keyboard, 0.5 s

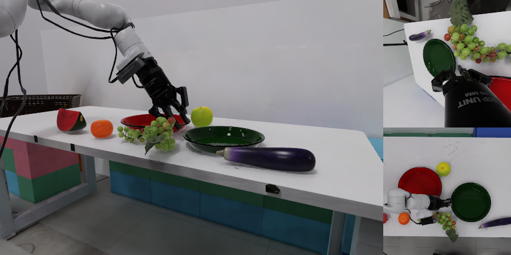R -29 147 717, 55 81 -19, -77 58 26, 25. Camera 203, 0 22 98, 100 0 0

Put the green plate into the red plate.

> d11 f16 s4 x1
